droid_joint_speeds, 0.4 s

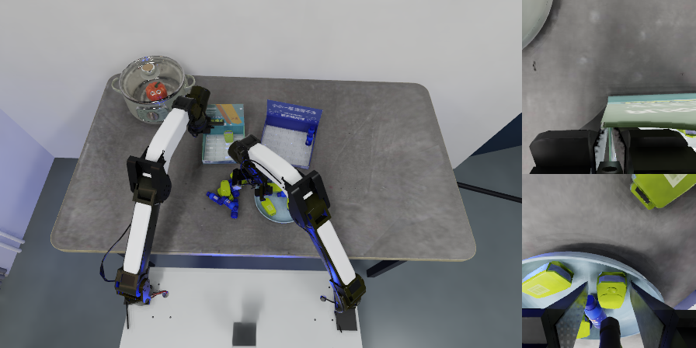R joints 40 139 120 -84 16 -49, 354 -76 21, -3 -35 -94, 100 -1 -3, 45. L joints -15 146 140 -63 -6 -16, 561 172 59, 34 0 -94, 3 -100 1, 2. Camera -106 -33 981, 47 -1 -88, 2 -100 2

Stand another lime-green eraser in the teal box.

[0.00, 0.00, 0.00, 0.00, 0.01, -0.01, 0.70, 0.00, 0.00, 0.00, 0.00, 0.00, 0.00, 1.00]
